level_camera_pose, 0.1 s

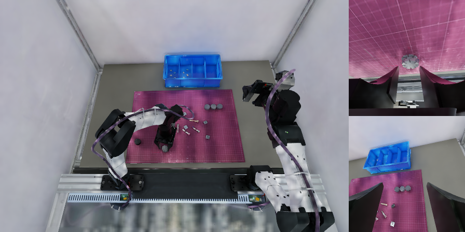R 299 635 464, -6 17 98, 96 28 1, 84. L -92 928 331, -4 99 -11, 98 2 -21, 38. Camera 957, -4 88 48, 100 4 0
R575659366494517598596528501084 L477732333496599489598502479038

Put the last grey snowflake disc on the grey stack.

L475724339497600492597501478038
